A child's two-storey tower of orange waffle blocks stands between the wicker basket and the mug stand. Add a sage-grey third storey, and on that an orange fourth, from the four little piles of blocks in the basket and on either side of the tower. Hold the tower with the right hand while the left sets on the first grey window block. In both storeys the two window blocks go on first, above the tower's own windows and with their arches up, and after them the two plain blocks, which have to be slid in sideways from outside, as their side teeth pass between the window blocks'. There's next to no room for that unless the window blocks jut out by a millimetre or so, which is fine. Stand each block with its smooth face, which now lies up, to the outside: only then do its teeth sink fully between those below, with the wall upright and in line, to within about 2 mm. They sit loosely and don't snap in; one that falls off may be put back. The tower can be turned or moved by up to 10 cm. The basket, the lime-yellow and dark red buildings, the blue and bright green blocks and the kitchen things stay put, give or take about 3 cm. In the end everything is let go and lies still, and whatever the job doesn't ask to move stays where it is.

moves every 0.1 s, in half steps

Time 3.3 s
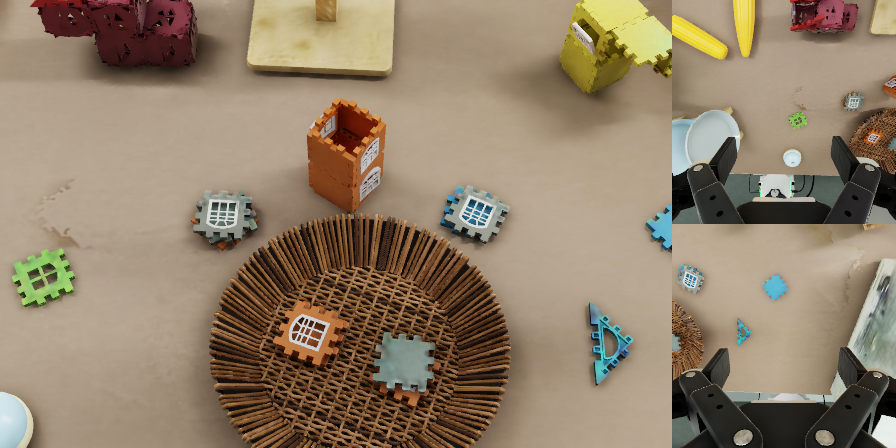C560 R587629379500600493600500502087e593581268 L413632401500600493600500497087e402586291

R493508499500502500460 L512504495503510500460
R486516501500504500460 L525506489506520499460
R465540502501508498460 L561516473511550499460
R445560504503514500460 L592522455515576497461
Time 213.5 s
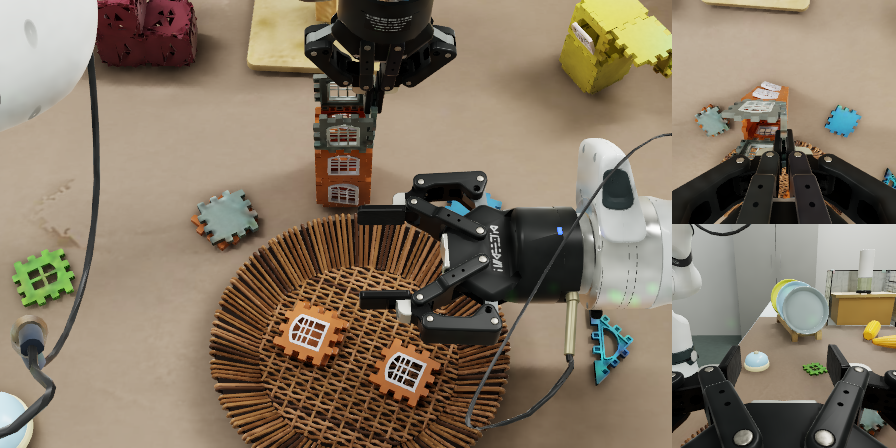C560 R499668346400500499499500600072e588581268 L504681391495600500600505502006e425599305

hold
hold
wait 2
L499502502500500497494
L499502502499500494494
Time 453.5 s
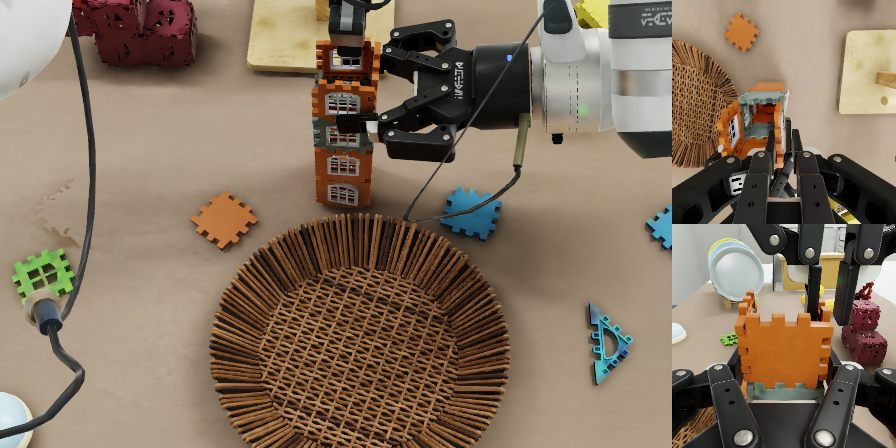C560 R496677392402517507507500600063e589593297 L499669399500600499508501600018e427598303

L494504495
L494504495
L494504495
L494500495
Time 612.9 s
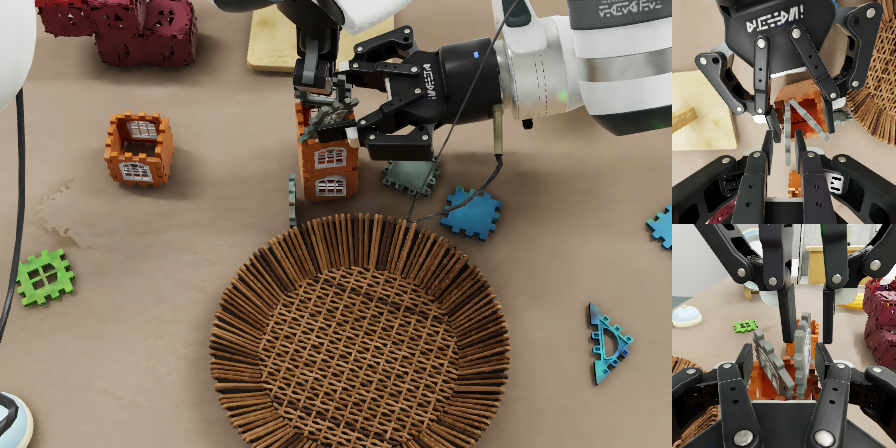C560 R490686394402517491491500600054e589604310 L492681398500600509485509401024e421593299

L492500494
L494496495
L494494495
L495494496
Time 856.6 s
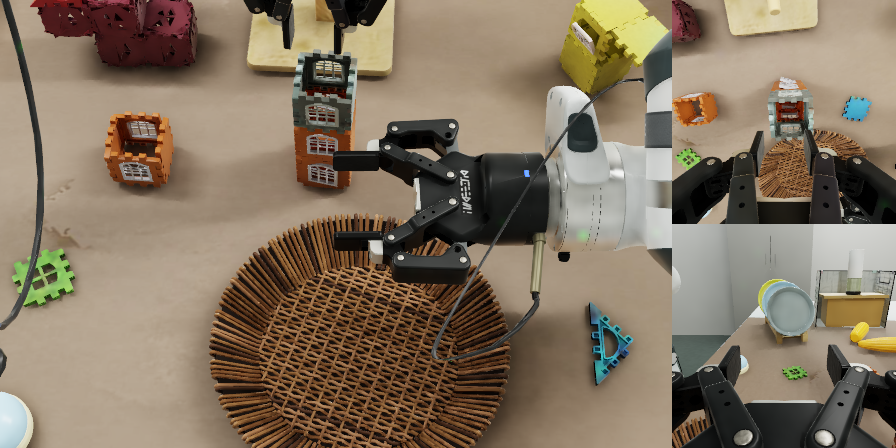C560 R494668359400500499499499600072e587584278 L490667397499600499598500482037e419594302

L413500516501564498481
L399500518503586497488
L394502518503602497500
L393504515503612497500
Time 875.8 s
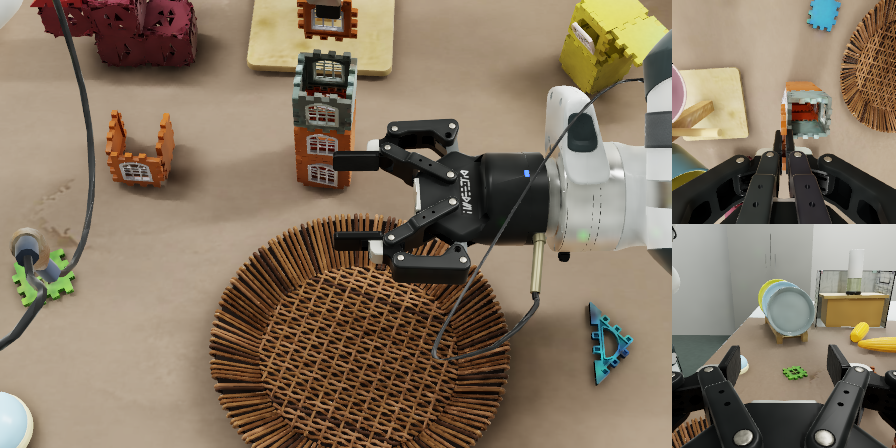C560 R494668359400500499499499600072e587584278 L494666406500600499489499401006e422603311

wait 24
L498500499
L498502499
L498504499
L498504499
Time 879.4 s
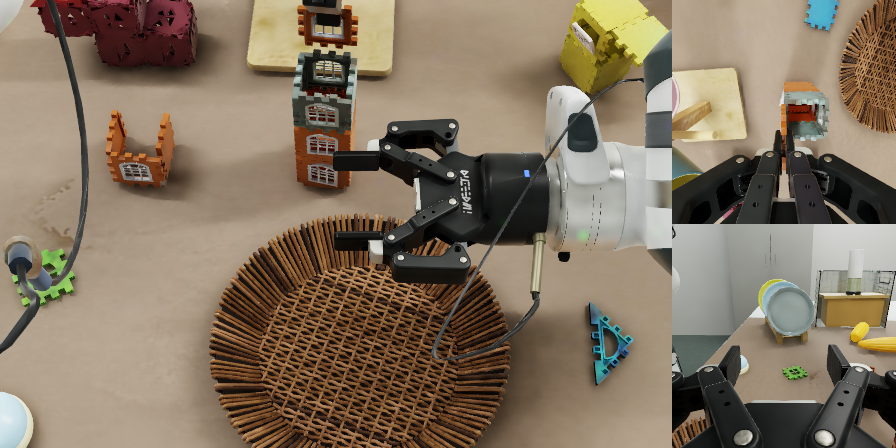C560 R494668359400500499499499600072e587584278 L494667405499600499488499401006e422602310

L498502496
L498502496
hold
hold
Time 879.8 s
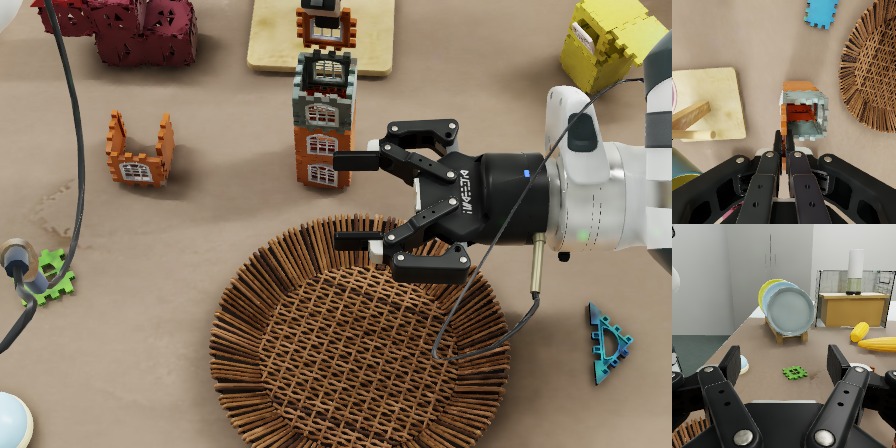C560 R494668359400500499499499600072e587584278 L494668404499600499488499401006e422601310

hold
hold
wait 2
L504500498
L504500498
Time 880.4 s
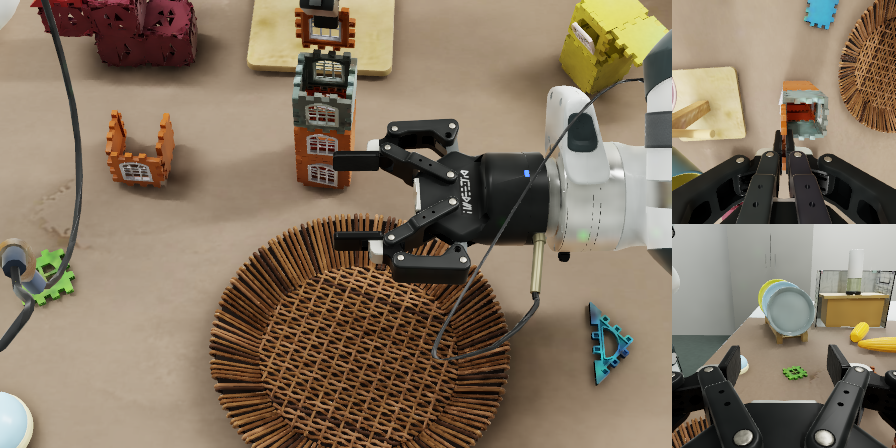C560 R494668359400500499499499600072e587584278 L493668404499600499488499401006e421601310

hold
hold
hold
hold
L500502500497502500494
L501502498
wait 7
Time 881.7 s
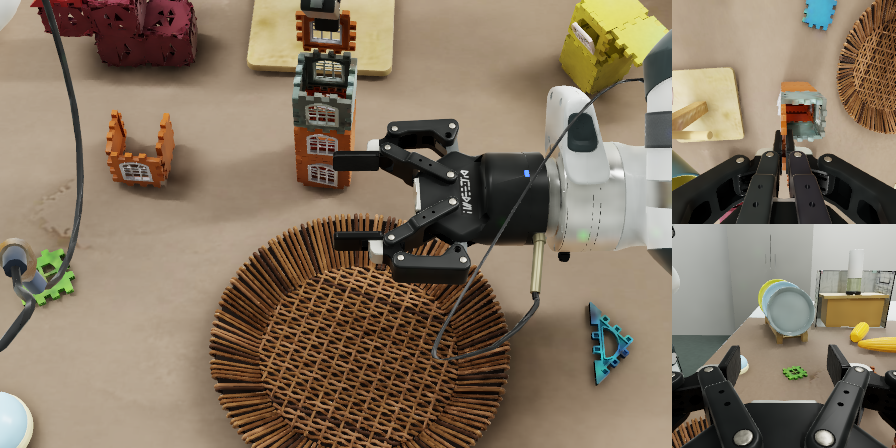C560 R494668359400500499499499600072e587584278 L494668404499600498488498401006e421601310

hold
L503498503
L503498503
hold
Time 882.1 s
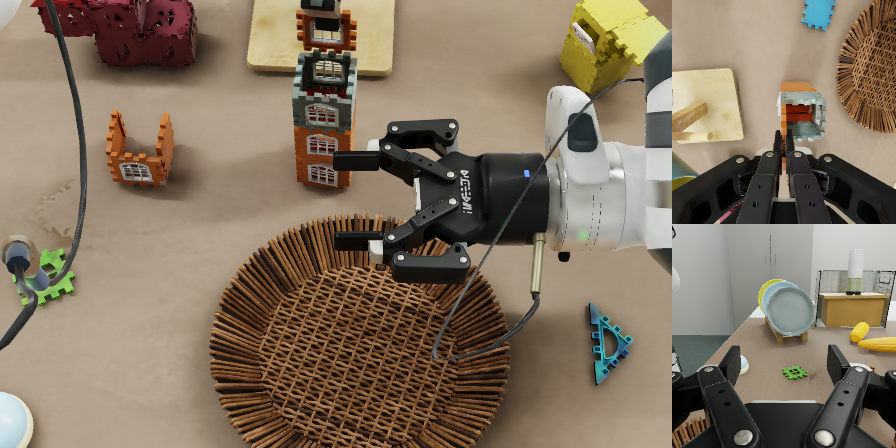C560 R494668359400500499499499600072e587584278 L494668404500600498488498401006e422602311

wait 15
L497500500
hold
hold
hold
hold
hold
hold
hold
hold
hold
hold
hold
hold
hold
hold
L497502500
hold
hold
hold
hold
hold
hold
hold
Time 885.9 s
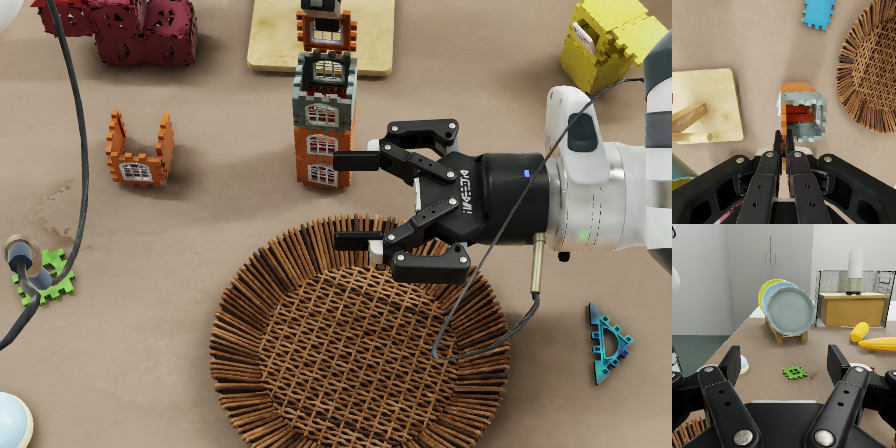C560 R494668359400500499499499600072e587584278 L494668404499600498488497401006e422602311

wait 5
L502502501
hold
L502504501
L503504503
L503504503
L503504503
L502504501
L502502501
hold
hold
hold
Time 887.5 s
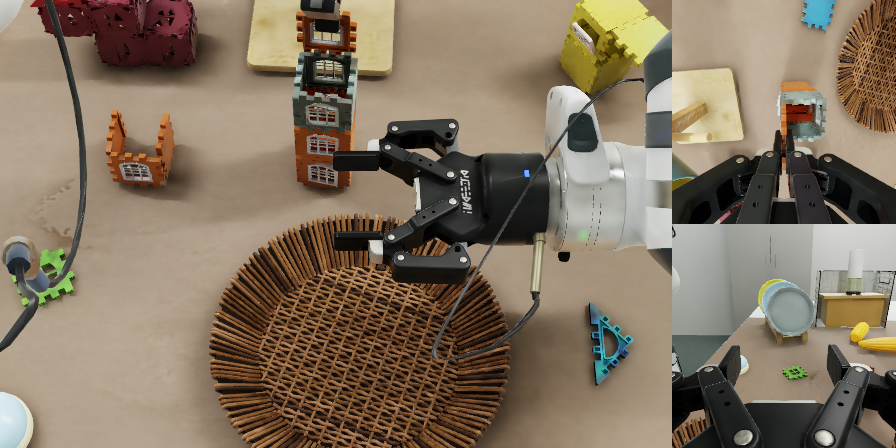C560 R494668359400500499499499600072e587584278 L494668404499600498487498401006e422602310

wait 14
L503500500
L503498500
hold
hold
L503498500
L503498500
L503498500
L503498500
L503498500
L503498500
L503498500
hold
hold
hold
hold
hold
L502496501
L500496503
L500496503
hold
hold
hold
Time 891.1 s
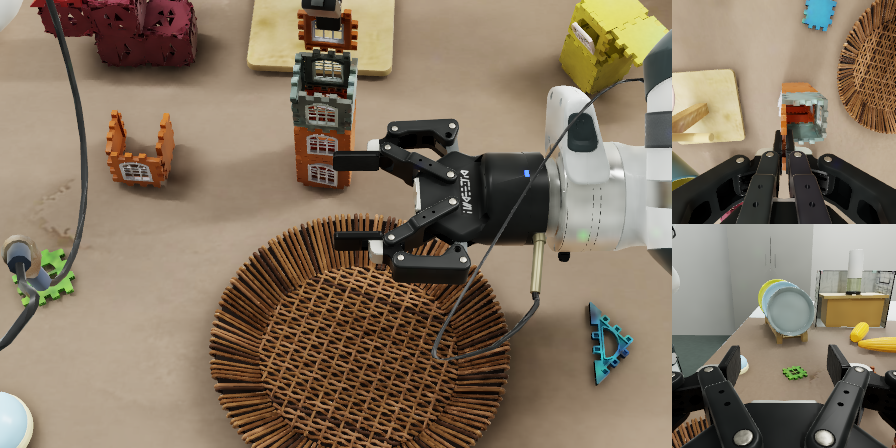C560 R494668359400500499499499600072e587584278 L494668404500600498487498401006e422602311

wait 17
L498502499
hold
L498504499
L498506499
L498506499
L498506499
L498504499
L498504499
L498504499
hold
hold
hold
hold
hold
hold
hold
hold
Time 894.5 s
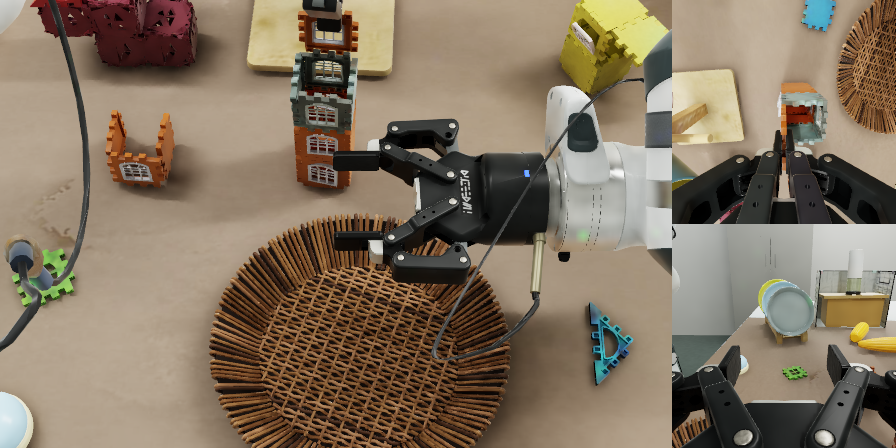C560 R494668359400500499499499600072e587584278 L494668404499600498488498401006e422602311

hold
hold
hold
hold
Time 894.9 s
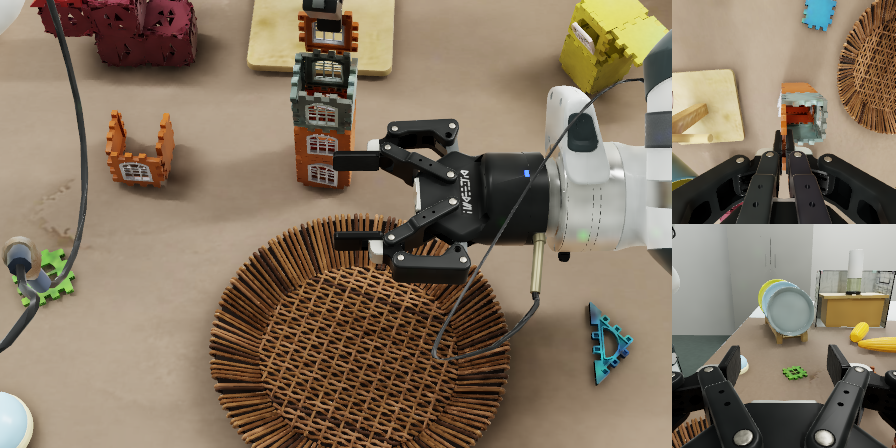C560 R494668359400500499499499600072e587584278 L494668404499600498487498401006e422602311

hold
hold
hold
hold
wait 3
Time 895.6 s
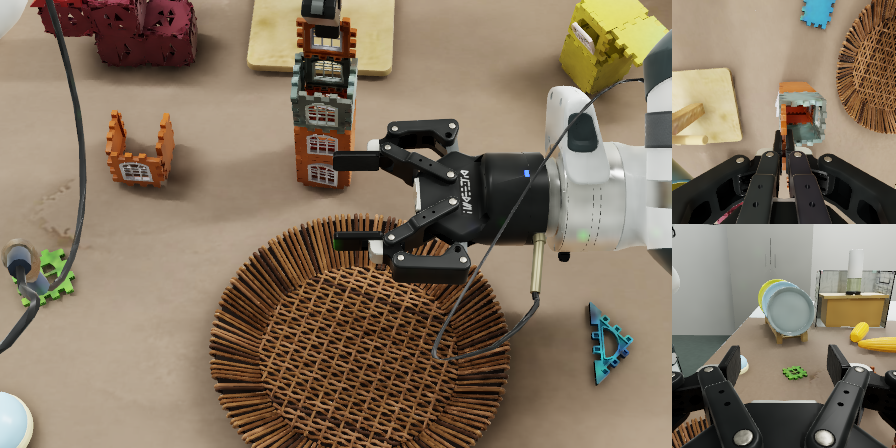C560 R494668359400500499499499600072e587584278 L494670403499600497487497401006e422602310

L502492504
L502492504
L502492504
L503492503
L503492503
L504492501
L503492500
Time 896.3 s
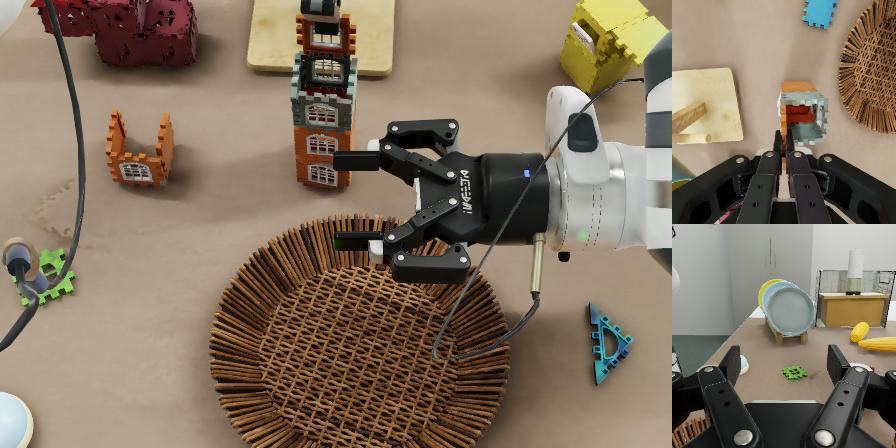C560 R494668359400500499499499600072e587584278 L494669404499600498488498401006e422602310

L503496500
L503498497
hold
hold
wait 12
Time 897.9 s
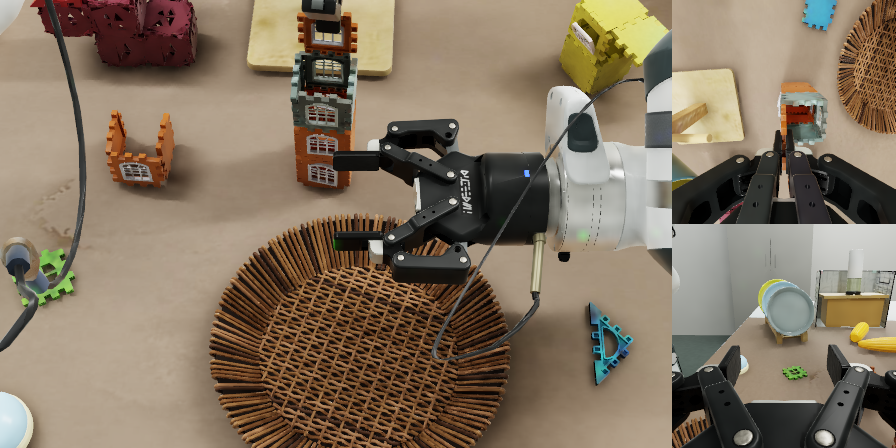C560 R494668359400500499499499600072e587584278 L494669404499600498488498401006e422602310

hold
hold
hold
hold
L500502503
L500504503
L500506503
L499506502
L499506502
L499506502
L499506502
L499504502
L499504502
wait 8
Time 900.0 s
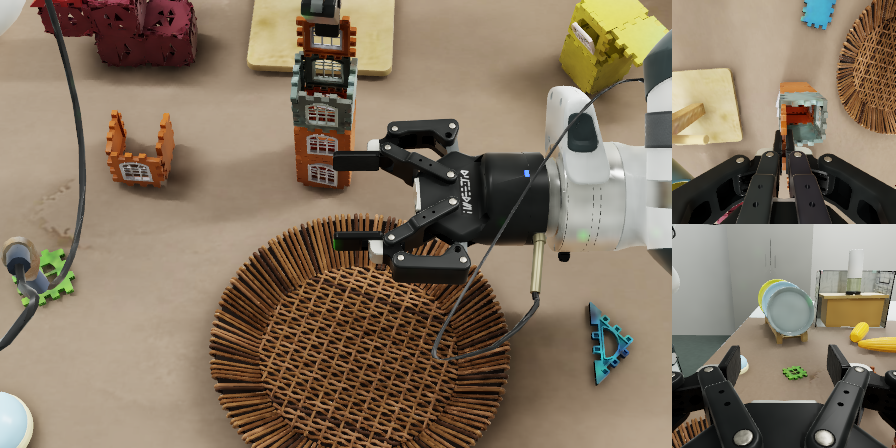C560 R494668359400500499499499600072e587584278 L494670404499600497488497401006e422602311

hold
hold
hold
hold
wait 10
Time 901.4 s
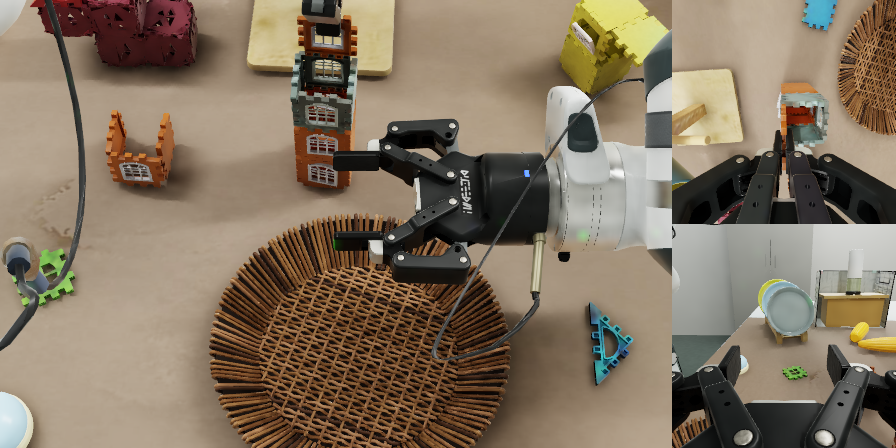C560 R494668359400500499499499600072e587584278 L494670404500600498488498401006e422602311

L500500500499500502514
hold
hold
L500500500499500502492
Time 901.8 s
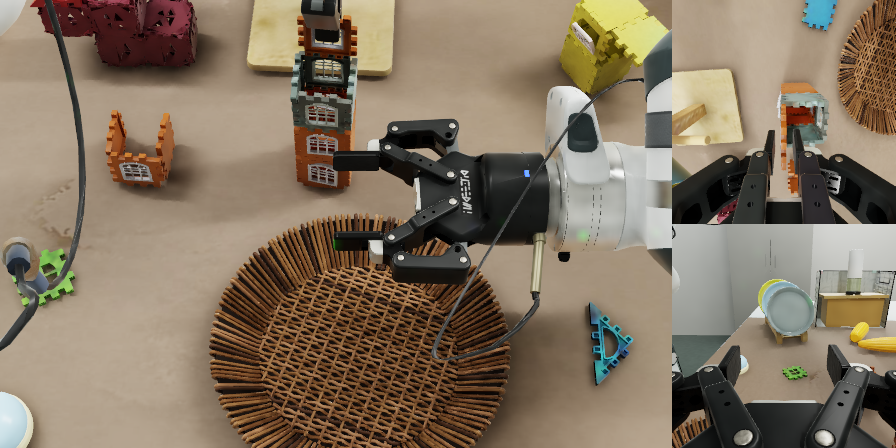C560 R494668359400500499499499600072e587584278 L494670404500600498488498401019e422602311

L500500500499500502489
L500500500499500502490
hold
hold
hold
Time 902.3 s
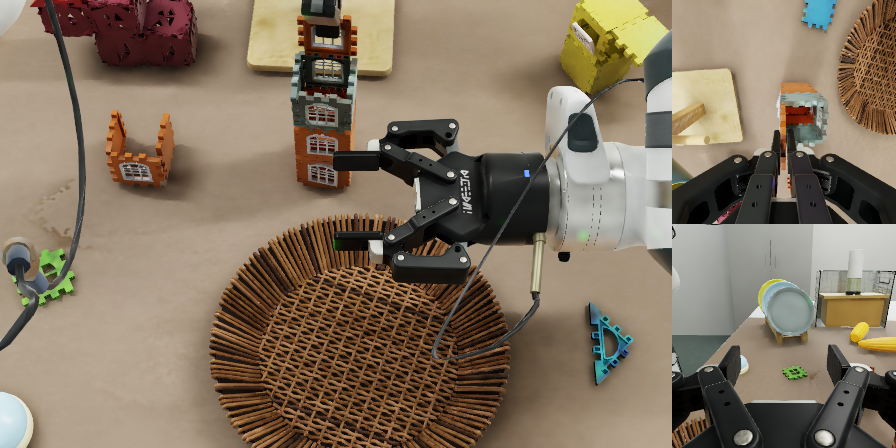C560 R494668359400500499499499600072e587584278 L494670404499600497488497401009e422602311

hold
hold
hold
L503500503
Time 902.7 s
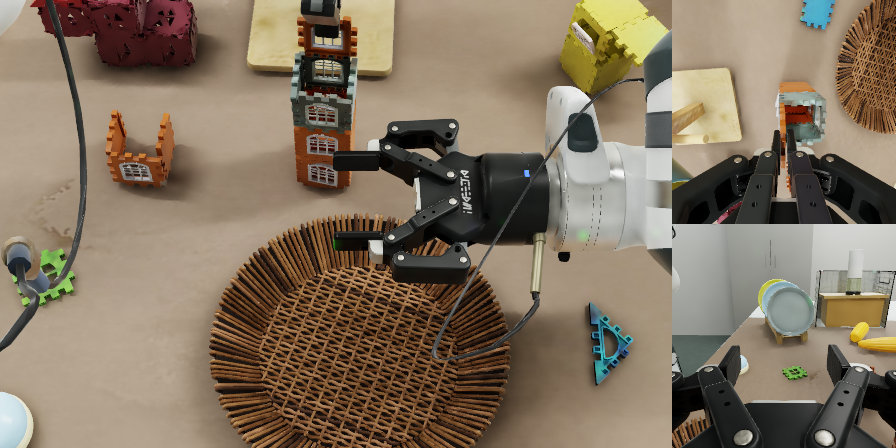C560 R494668359400500499499499600072e587584278 L494669403499600497488497401009e422602311

L503502503500500500513
L500502503500500500513
L500502503500500500512
hold
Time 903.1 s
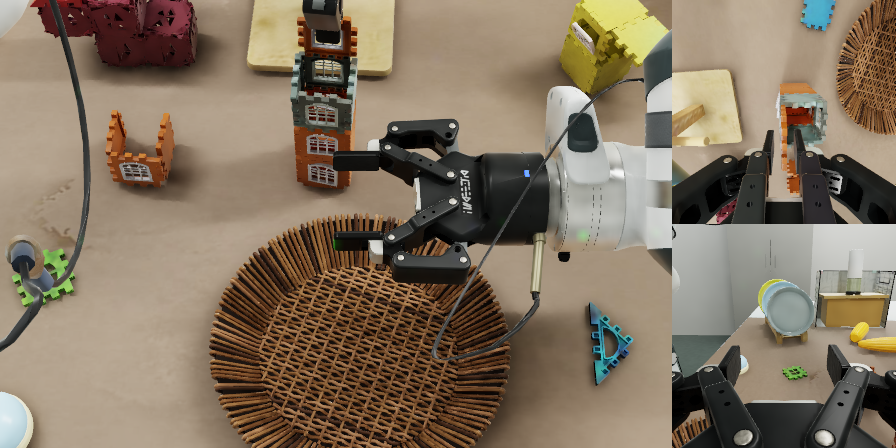C560 R494668359400500499499499600072e587584278 L494670404499600497488497401022e422602311

hold
hold
hold
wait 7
L498500499500500500490
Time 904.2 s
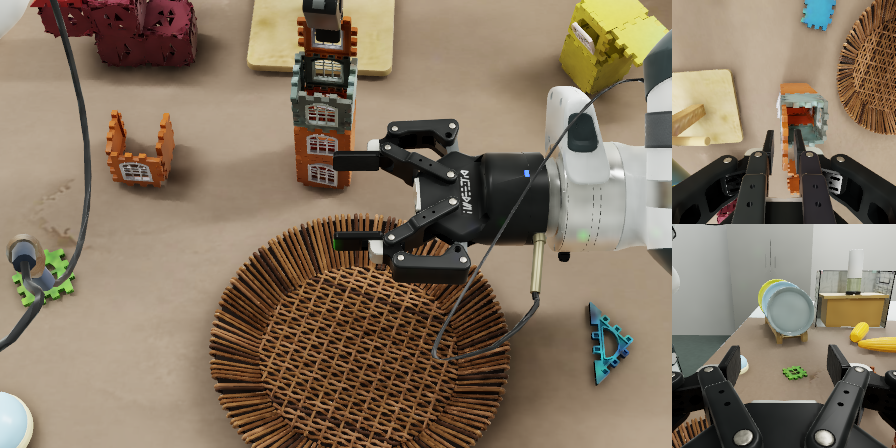C560 R494668359400500499499499600072e587584278 L494670404499600497488497401021e422602311

L498500499500500500490
L498500499500500500491
hold
hold
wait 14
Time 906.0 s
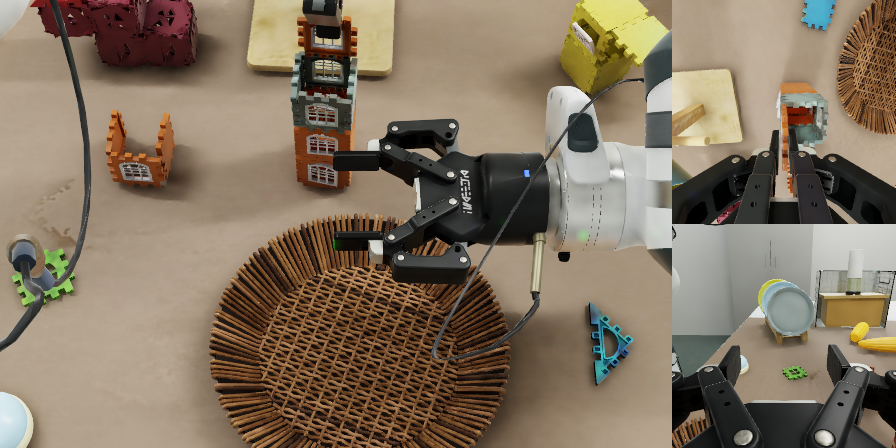C560 R494668359400500499499499600072e587584278 L494670404499600497488497401012e422602311

L498500499500500500488
L500498500501500498488
L500498500501500498489
L500498500501500498494
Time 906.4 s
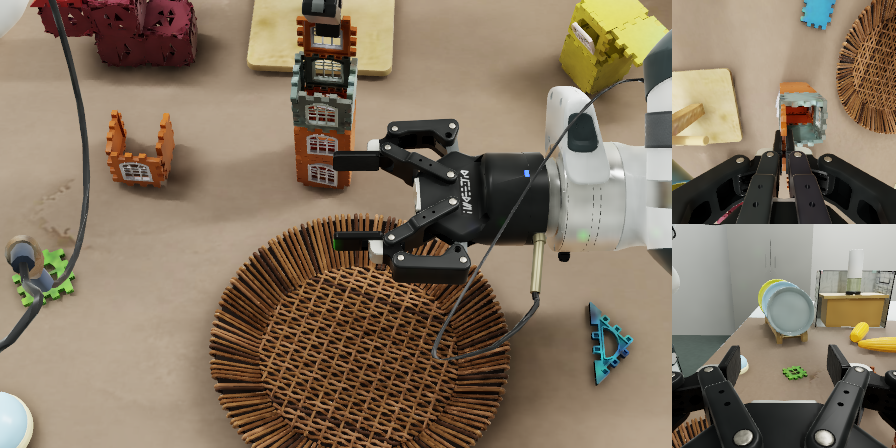C560 R494668359400500499499499600072e587584278 L494670404499600497488497401006e422602311

L502500501501500498494
L502500501501500498494
L502502504
L502502504
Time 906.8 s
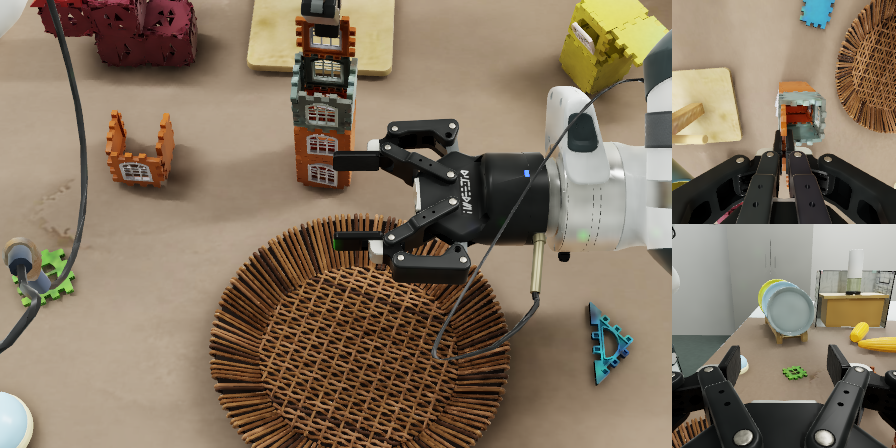C560 R494668359400500499499499600072e587584278 L494670403499600497488497401006e422602311

L502502504
hold
hold
hold
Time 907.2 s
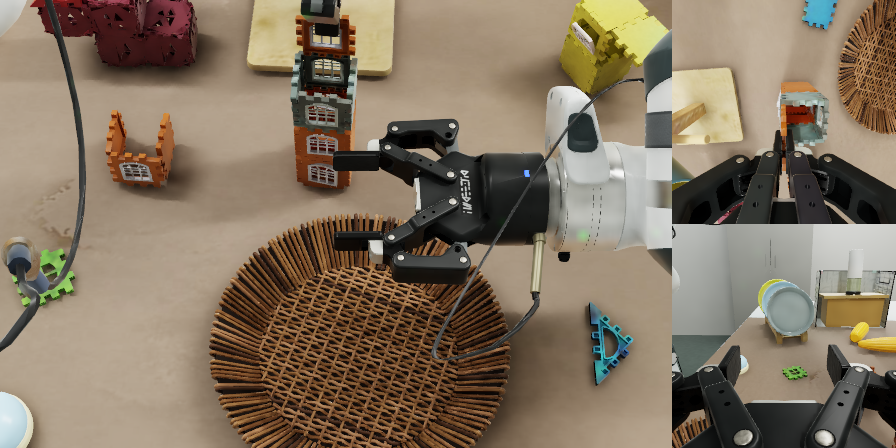C560 R494668359400500499499499600072e587584278 L494670404499600498488498401006e422602311

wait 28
L502500501
hold
hold
hold
hold
hold
hold
hold
hold
hold
hold
L500498503
hold
hold
L502500501
hold
hold
hold
hold
hold
hold
hold
hold
hold
hold
hold
hold
hold
hold
hold
hold
hold
hold
hold
hold
hold
hold
hold
L497500500500500500514
hold
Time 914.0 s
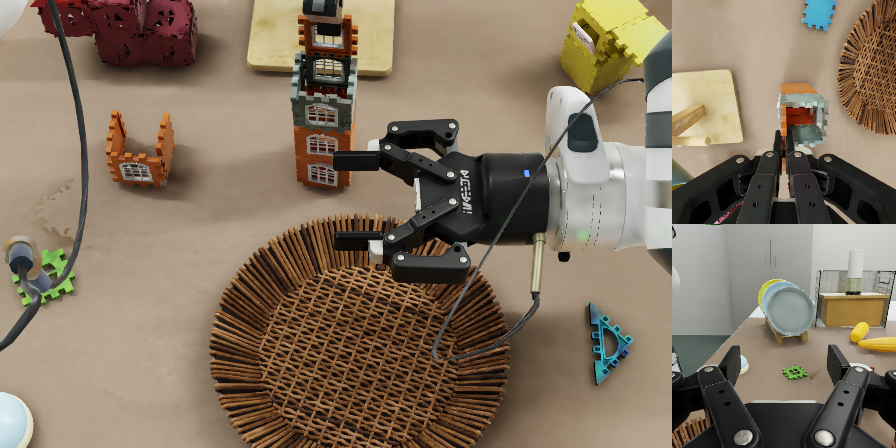C560 R494668359400500499499499600072e587584278 L494670404500600497487497401011e422602311

hold
L497500500500500500490
L497500500500500500487
L497500500500500500488
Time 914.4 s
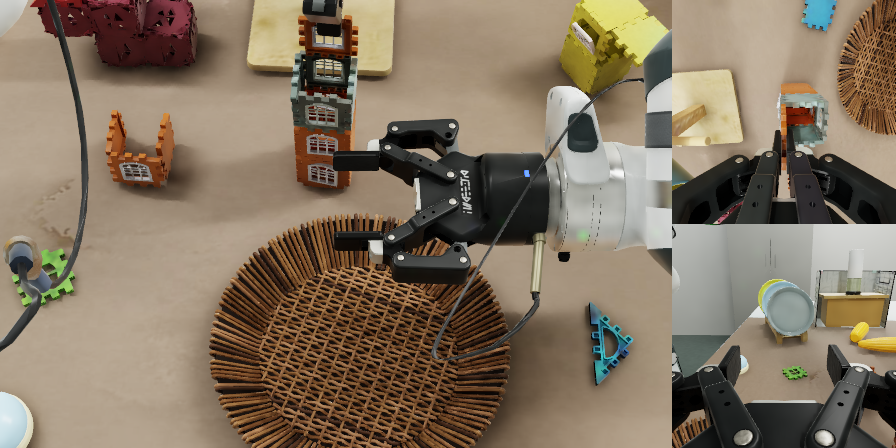C560 R494668359400500499499499600072e587584278 L494670404500600497487497401007e422602311

hold
hold
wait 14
L501500498500500500515
L501500498500500500515
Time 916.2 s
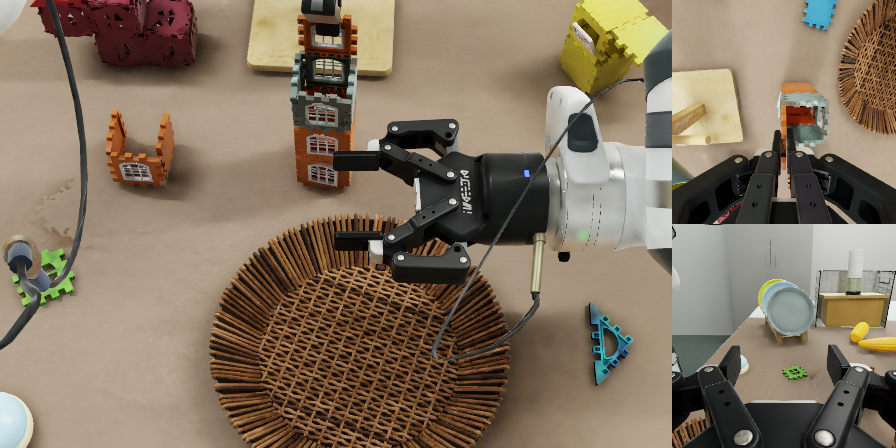C560 R494668359400500499499499600072e587584278 L494670404500600497488497401014e422602311

L501500498500500500513
hold
hold
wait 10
L500500500500500500490
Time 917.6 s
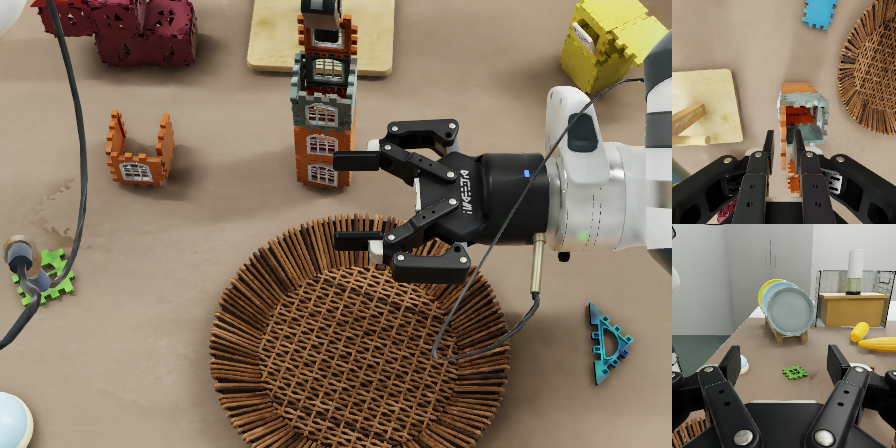C560 R494668359400500499499499600072e587584278 L494670404500600497488497401021e422602311

L500500500500500500490
L500500500500500500491
hold
hold
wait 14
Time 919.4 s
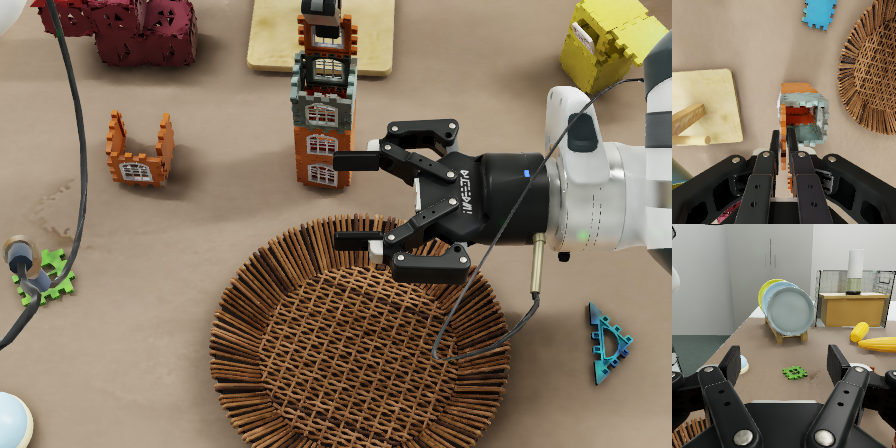C560 R494668359400500499499499600072e587584278 L494670404500600497488497401011e422602311

L500500500500500500488
L500500500500500500488
L500500500500500500489
L500500500500500500494
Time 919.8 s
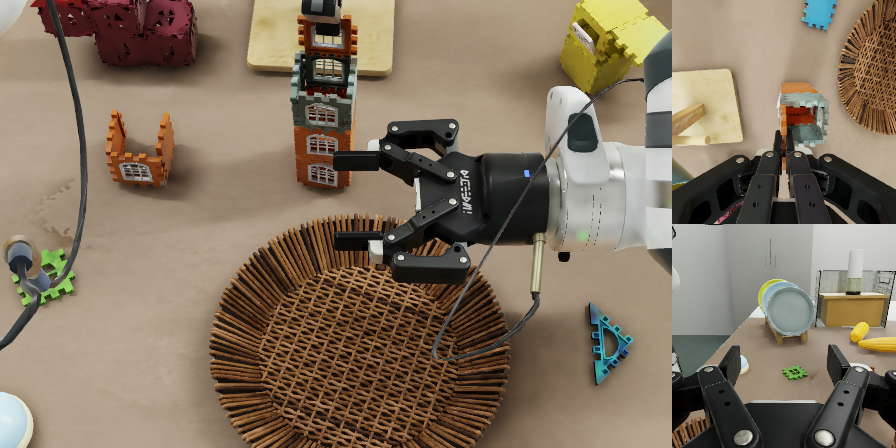C560 R494668359400500499499499600072e587584278 L494670404500600497488497401006e422602311

L500500500500500500494
L500500500500500500494
hold
hold
hold
hold
hold
hold
hold
hold
L501500498
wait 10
L500500500500500500514
hold
hold
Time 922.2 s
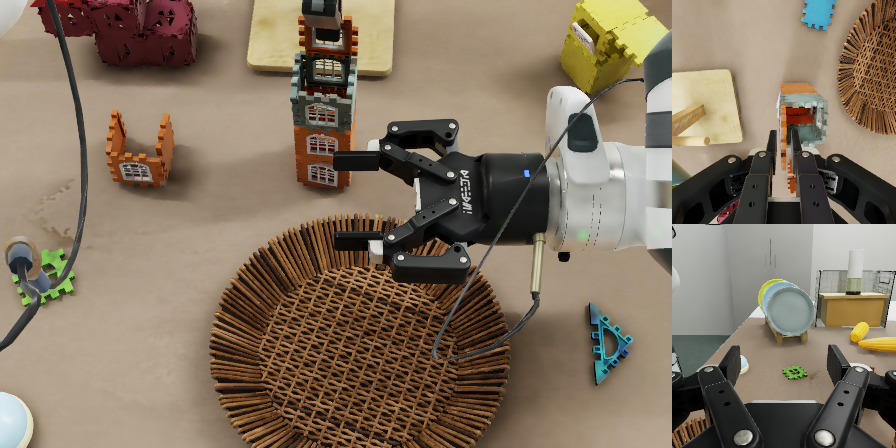C560 R494668359400500499499499600072e587584278 L494670404499600497487497401018e422602311

L500500500500500500490
L500500500500500500487
L500500500500500500488
hold
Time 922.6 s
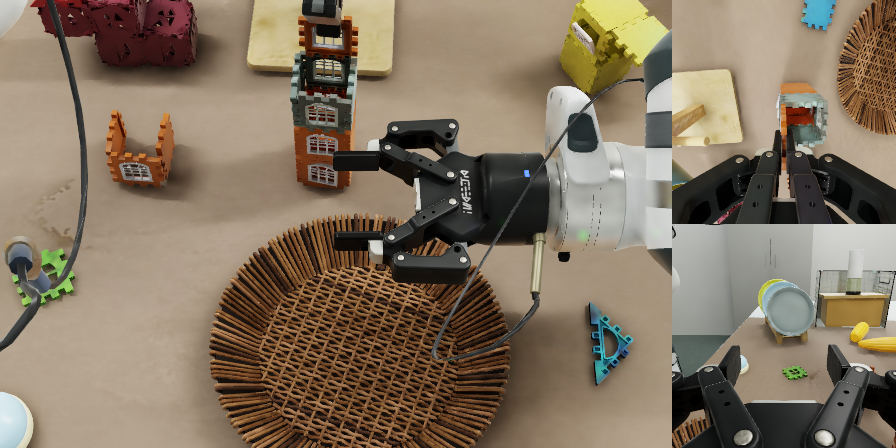C560 R494668359400500499499499600072e587584278 L494670404499600497487497401007e422602311

hold
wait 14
L500500500500500500513
L500500500500500500513
L500500500500500500512
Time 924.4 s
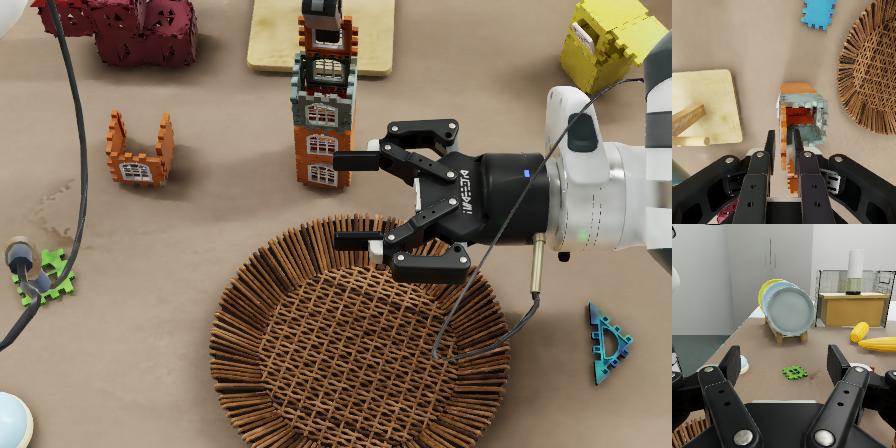C560 R494668359400500499499499600072e587584278 L494670404499600497487497401019e422602311

hold
hold
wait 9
R502502501504500493515
R504506501508500484515
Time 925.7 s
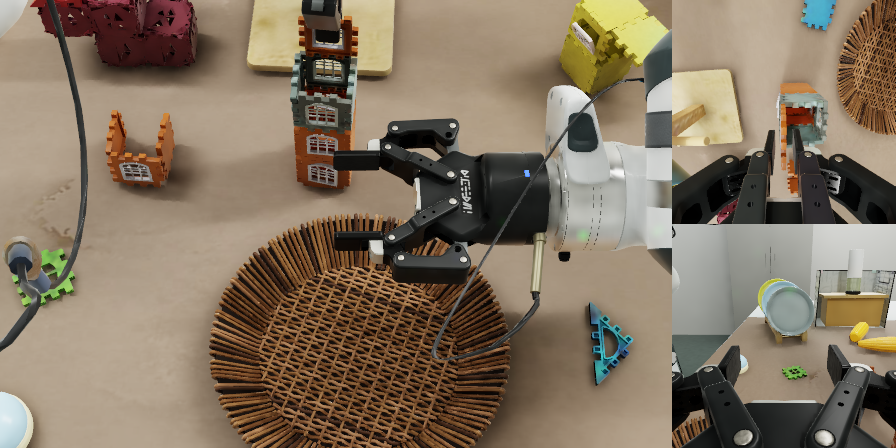C560 R494669359400501499499499600078e587584277 L494670404499600497487497401019e422602311

R513516500520496460515
R517522498533494439500
R523524498544488417500
R525522498551482404500
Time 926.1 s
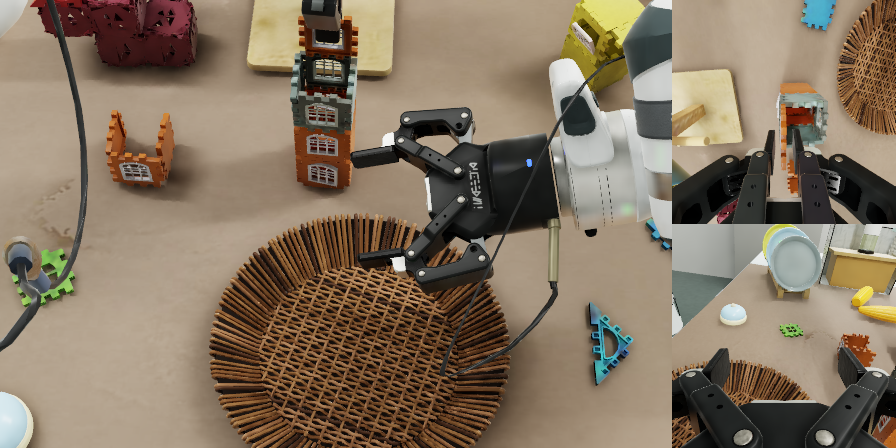C560 R498674359405532497492484598087e587582270 L494670404499600497487497401019e422602311

R527522499552474397500
R528524500550470396500
R530528504551464395500
R528532507549462398500
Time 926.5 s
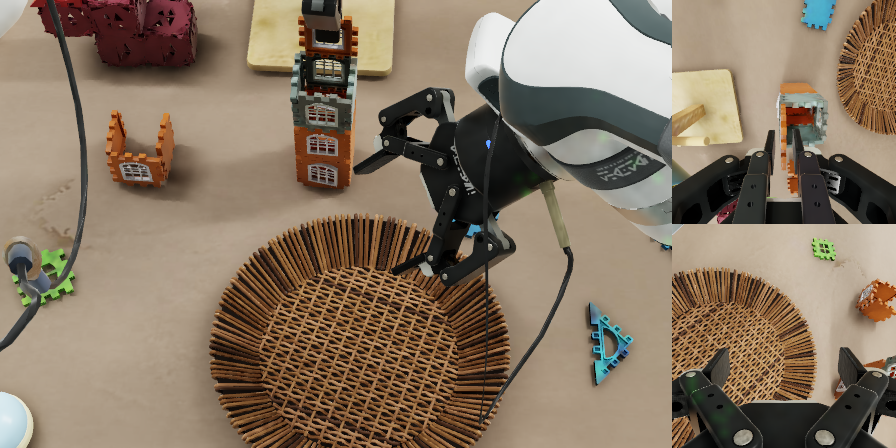C560 R504678358438578499462471588087e586580258 L494670404499600497487497401019e422602311

R516526508535472427500
R511524509539474431500
R507518511531480450500
R509520508537478440500
